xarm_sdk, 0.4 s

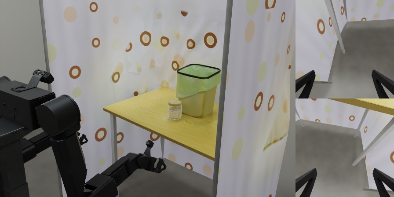R 601 -285 -34, 84 -12 -53, -4 -98 17, 99. L 596 261 -47, 82 8 -57, 1 -99 -13, 100. Base. Camera -564 -1115 838, 75 57 -34, 60 -80 0
right.set_servo_cartesian([601.3, -284.7, -33.9, 162.5, -56.1, 12.4])
right.set_gripper_position(842)
left.set_servo_cartesian([595.5, 261.4, -46.5, -167.6, -54.3, -9.8])
left.set_gripper_position(846)
base.move(0.0, 0.0, 0.0)

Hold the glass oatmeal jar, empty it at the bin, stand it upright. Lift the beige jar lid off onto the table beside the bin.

right.set_servo_cartesian([601.7, -284.6, -21.3, 162.4, -56.2, 12.5])
left.set_servo_cartesian([596.0, 261.3, -33.8, -167.5, -54.6, -9.9])
left.set_gripper_position(844)
